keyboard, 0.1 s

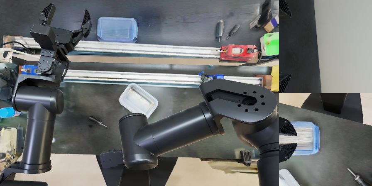R -4 815 -172, -1 100 0, -24 -1 97, 16. L -237 683 300, 17 28 95, 98 2 -18, 105. Camera 861, -1 100 1, 100 1 0

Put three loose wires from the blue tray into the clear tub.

R> f5 x1
